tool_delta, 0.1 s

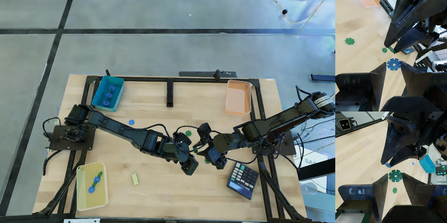R 127 844 216, -71 70 2, -47 -50 72, 32. L 93 856 180, 68 73 -1, 52 -49 -70, 31. Camera 1027, 0 91 42, 100 0 0

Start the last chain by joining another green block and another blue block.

R500500500500500500495 L503509498497501503494
